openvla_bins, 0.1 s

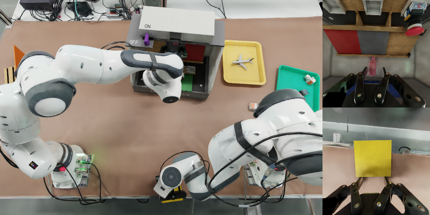R 43 372 968, 1 35 94, -99 14 -4, 70. L 63 -333 930, 8 -86 51, -100 -6 6, 51. Camera 1042, -1 -35 -94

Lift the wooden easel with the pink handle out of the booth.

128 128 128 128 128 128 211 129 126 129 128 128 128 155
